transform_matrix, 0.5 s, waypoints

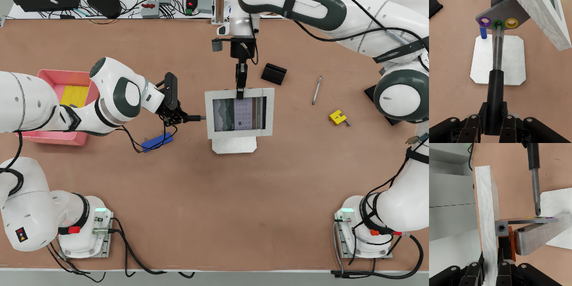R 346 -50 315, -72 3 -69, 69 -5 -72, 18. L 330 144 182, -1 -57 -82, -100 -6 6, 23. Camera -96 30 1036, 36 0 -93, 0 -100 0
right matrix: 0.052 0.692 -0.720 0.346 0.999 -0.047 0.027 -0.050 -0.015 -0.720 -0.693 0.315; gripper: 0.018
left matrix: 0.088 -0.996 -0.014 0.330 -0.819 -0.065 -0.570 0.144 0.566 0.061 -0.822 0.182; gripper: 0.023

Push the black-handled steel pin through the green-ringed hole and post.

right gripper: 0.000
left matrix: 0.084 -0.996 -0.014 0.332 -0.814 -0.061 -0.578 0.133 0.575 0.060 -0.816 0.182; gripper: 0.000
